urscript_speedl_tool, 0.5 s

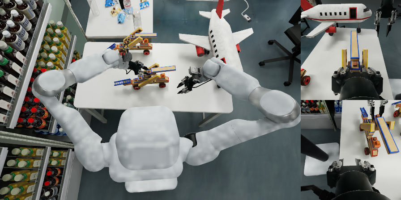R 168 1010 407, -46 89 -5, 2 7 100, 41. L -19 1018 538, 70 71 6, 9 0 -100, 31. Camera 1216, -1 95 32, 100 1 0

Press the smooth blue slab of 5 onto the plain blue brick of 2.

speedl(in_tool([0.000, 0.000, 0.000, 0.00, 0.00, 0.00]), a=5) # right
rq_move(136) # right
speedl(in_tool([-0.004, 0.001, 0.003, -0.01, -0.02, 0.01]), a=5) # left
rq_move(255) # left
